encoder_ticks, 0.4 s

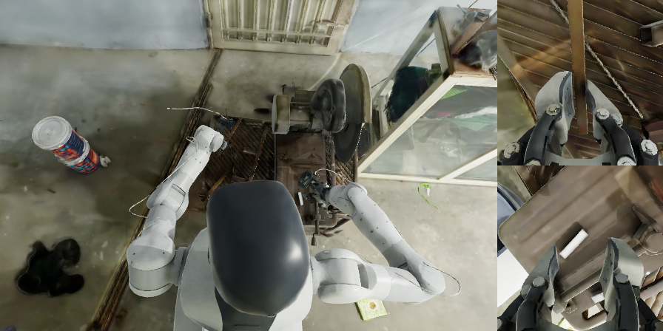R joints -104 -16 79 -119 -32 -21 44, 347 -242 149, 34 48 -81, 82 -57 0, 46. L joints 47 -83 -50 -46 57 -7 -59, 579 137 67, 34 -17 -92, -45 -89 0, 11. Camera -25 8 1343, 37 0 -93, 6 -100 2
862,1870,2951,689,1679,1809,2547,46,2578,1108,1479,1519,2695,1966,1381,11

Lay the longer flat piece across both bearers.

862,1870,2951,689,1679,1809,2547,47,2694,1109,1498,1298,2733,2166,1295,0
